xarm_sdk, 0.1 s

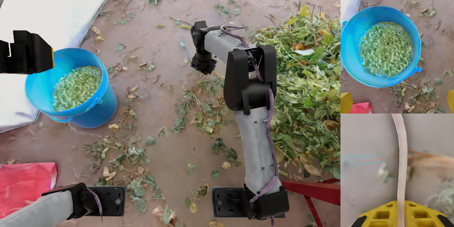R 530 -156 23, 17 -19 -97, -57 -82 6, 6. L 276 281 406, 47 0 -89, 0 -100 0, 94. Camera 79 -2 648, 35 0 -93, 1 -100 0
right.set_servo_cartesian([529.7, -156.2, 23.1, 176.4, -14.5, -33.6])
right.set_gripper_position(57)
left.set_servo_cartesian([276.2, 280.5, 405.5, 179.9, -27.7, 0.1])
left.set_gripper_position(850)

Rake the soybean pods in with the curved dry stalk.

right.set_servo_cartesian([521.2, -142.0, 21.3, 175.2, -11.7, -32.0])
right.set_gripper_position(0)
